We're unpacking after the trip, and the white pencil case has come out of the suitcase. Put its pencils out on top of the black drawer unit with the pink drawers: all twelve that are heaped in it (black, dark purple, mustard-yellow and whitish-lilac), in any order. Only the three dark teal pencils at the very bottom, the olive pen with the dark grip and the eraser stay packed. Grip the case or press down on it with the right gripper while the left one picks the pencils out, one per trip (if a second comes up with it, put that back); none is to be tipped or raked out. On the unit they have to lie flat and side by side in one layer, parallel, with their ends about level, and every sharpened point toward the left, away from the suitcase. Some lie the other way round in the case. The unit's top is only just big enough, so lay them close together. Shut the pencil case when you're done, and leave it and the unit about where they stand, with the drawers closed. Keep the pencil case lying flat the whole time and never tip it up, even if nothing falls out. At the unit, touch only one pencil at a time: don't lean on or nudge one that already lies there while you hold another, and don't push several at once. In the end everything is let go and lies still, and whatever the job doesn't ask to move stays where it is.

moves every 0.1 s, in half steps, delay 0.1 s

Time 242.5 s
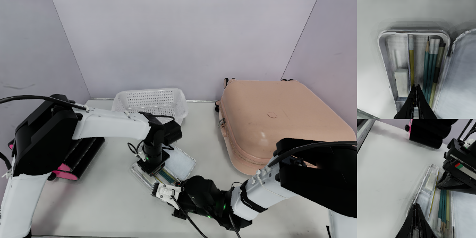C542 R487646316421548538526469591000 L480650338496600501567502574000

R502504501 L505506508
R502504501 L502506504
R502504501 L501506503
R502504501 L499506502
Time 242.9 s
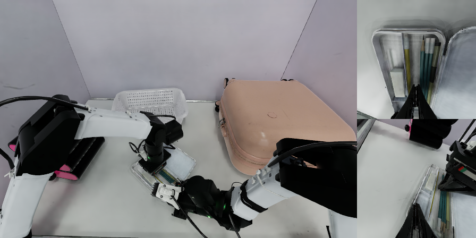C542 R487646316421548538526469591000 L481650338497600501567502574000

R502504501 L499506502
R502504501 L497506501
R502504501 L497506501
R502504501 L497506501
R502504501 L497506501
R502504501 L497506501
R502504501 L497506501
R502504501 L497506501
R502504501 L499504502
R502504501
R502504501
R502504501
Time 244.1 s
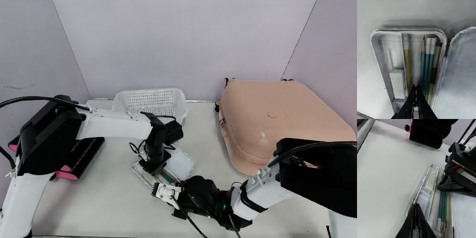C542 R487646316421548538526469591000 L481651338496600501567502574000

R502504501
R502504501
R502504501 L499492502
R502504501 L499486502
R502504501 L492476505501500498514
R502504501 L485464509501500498507
R502504501 L469460516501500498506
R502504501 L452454524
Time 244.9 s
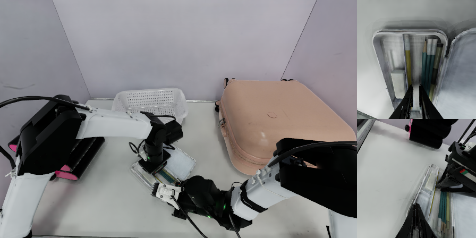C542 R487646316421548538526469591000 L478650339495600499567504574005

R502504501 L440458528
R502504501 L434464527
R502504501 L442478518
R502504501 L455490515
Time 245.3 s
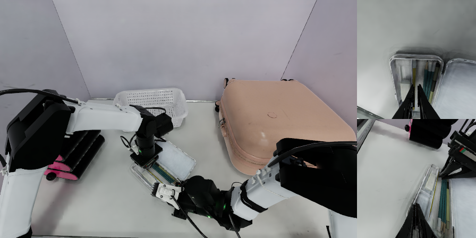C542 R487646316421548538526469591000 L470647344495600499565504575005

R502504501 L476494508504504498500
R502504501 L487494506505504496500
R502504501 L494490506505504496500
R502504501 L495490504505502496500
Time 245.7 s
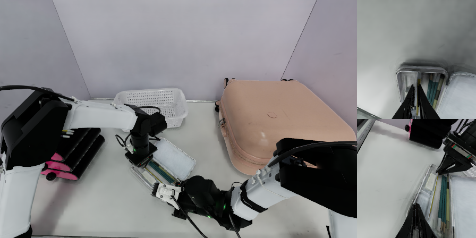C542 R487646316421548538526469591000 L467649344495600498567505574005

R502504501 L498488503505502496500
R502504501 L498486503505502496500
R502504501 L497488501505502496500
R502504501 L497488501505500496500
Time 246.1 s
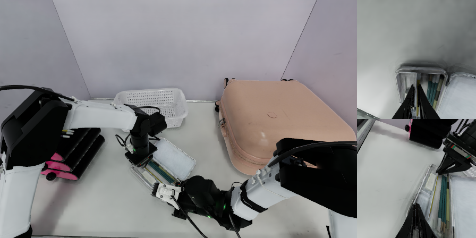C542 R487646316421548538526469591000 L467649345495600498567505574005

R502504501 L497486501505500496500
R502504501 L497486501
R502504501 L497486501
R502504501 L497486501
R502504501 L497486501
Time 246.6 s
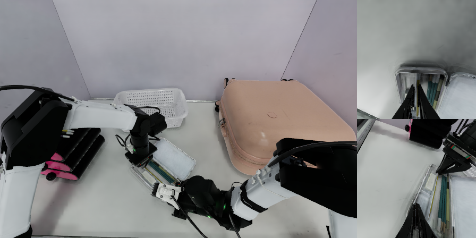C542 R487646316421548538526469591000 L467649345495600498567504574005

R502504501 L497486501
R502504501 L499488502
R502504501 L499490502
R502504501 L499496502
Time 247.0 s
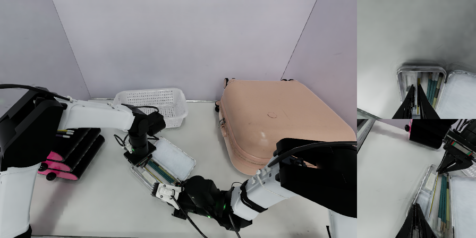C542 R487646316421548538526469591000 L467647345497600500567502574005

R502504501
R502504501
R502504501
R502504501
R502504501
R502504501
R502504501 L499504502
R502504501 L501506503
R502504501 L502508501
R502504501 L500510500
R502504501 L500512500
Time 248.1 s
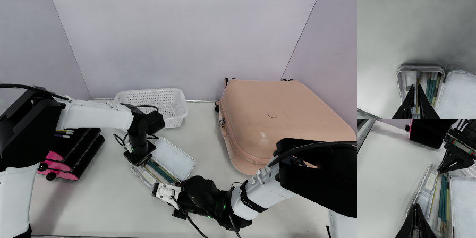C542 R487646316421548538526469591000 L467648345497600501567501574005

R502504501 L500514500
R502504501 L500514500
R502504501 L500516500
R502504501 L498516499
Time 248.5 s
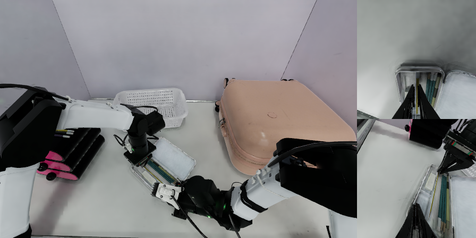C542 R487646316421548538526469591000 L467648345498600501567501574005

R502504501 L498514499
R502504501 L498514499
R502504501 L498516496
R502504501 L498514496
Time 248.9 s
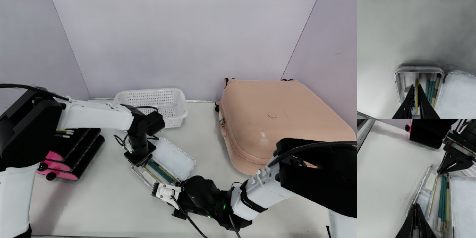C542 R487646316421548538526469591000 L467648345498600501567500574005

R502504501 L498514496
R502504501 L498512499498500503505
R502504501 L498512499498500503505
R502504501 L498512499498500503507
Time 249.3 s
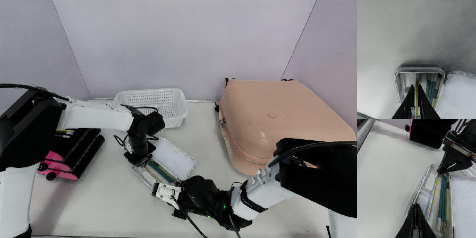C542 R487646316421548538526469591000 L467648345498600501567501574008

R502504501 L498512499
R502504501 L498512499
R502504501 L498512499
R502504501 L498512499
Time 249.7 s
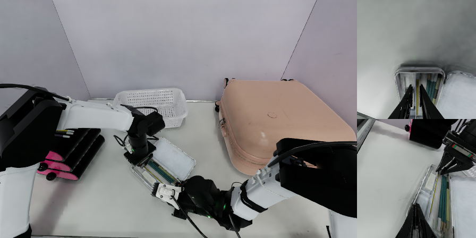C542 R487646316421548538526469591000 L467649345497600501567501574012

R502504501 L500510500
R502504501 L500504500
R502504501
R502504501
R502504501
R502504501
R502504501
R502504501
R502504501
R502504501
R502504501
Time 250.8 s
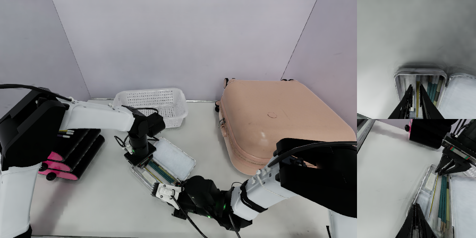C542 R487646316421548538526469591000 L467650345497600500567502574012

R502504501
R502504501 L500496500
R502504501 L503494499
R502504501 L503494499
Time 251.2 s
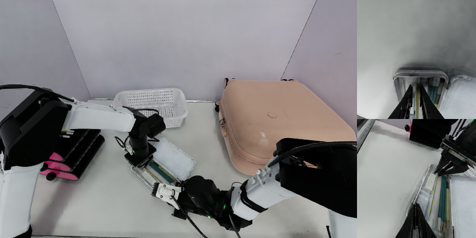C542 R487646316421548538526469591000 L467651345497600501567502574012

R502504501 L503488499
R502504501 L503484499
R502504501 L502478501510500492500
R502504501 L502470501517500485500
R502504501 L503468499527502477500
R502504501 L503464499534502469500
R502504501 L508466505537502467500
R502504501 L516470512539502463500
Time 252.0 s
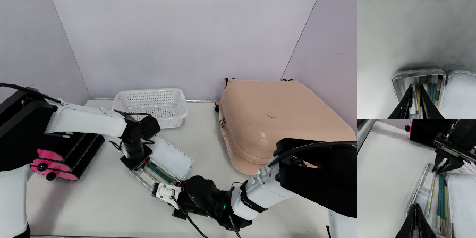C542 R487646316421547538525469592000 L464650343504599510567490574012

R502504501 L522476518535502467500
R502504501 L525480520530502471500
R502504501 L526480519523504479500
R502504501 L524480518518502483500
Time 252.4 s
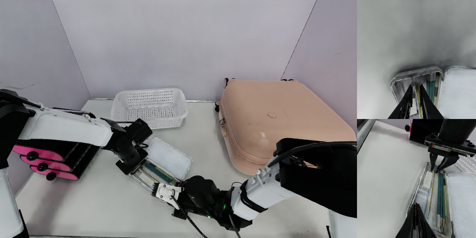C542 R487646316421547538525469592000 L464650343514597520565476572012

R502504501 L521480516515504488500
R502504501 L519480514512502489500
R502504501 L519480514512502489500
R502504501 L519482514512502489500
R502504501 L520480513512504489500
R502504501 L519480512512502489500
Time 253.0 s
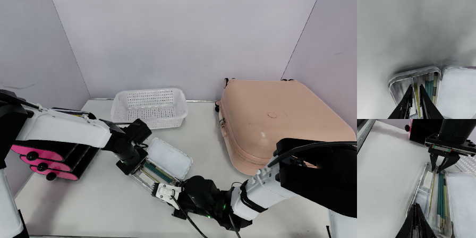C542 R487646316421548538525469592000 L465650344515597521565475572012

R502504501 L519482512512502489500
R502504501 L517482511512502489500
R502504501 L517482511511502490500
R502504501 L517482511511502490500
R502504501 L517482511511502490500
R502504501 L516482512511502490500
R502504501 L516480512511502490500
R502504501 L516482512511502490500
R502504501 L517480511511502490500
R502504501 L517480511511502490500
R502504501 L517480511511502490500
R502504501 L517482511511502490500
R502504501 L516482512511502490500
R502504501 L516482512511502490500
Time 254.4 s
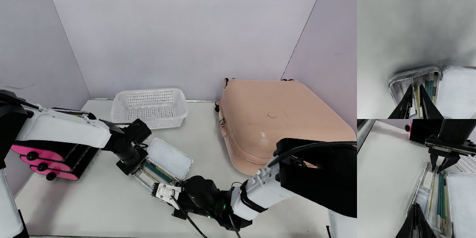C542 R487646316421548538525469592000 L465650344515597521565474572012

R502504501 L516482512511502490500
R502504501 L514482511511502490500
R502504501 L514482511511502490500
R502504501 L516484512509502494500
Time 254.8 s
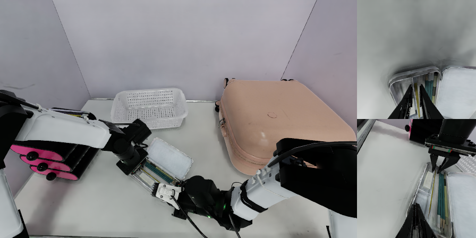C542 R487646316421548538525469592000 L465650344516596522565473571012

R502504501 L516486512506502494500
R502504501 L518486516506502494500
R502504501 L519486519506502494500
R502504501 L522486518506502494500
R502504501 L523484519506502494500
R502504501 L522478518506502494500
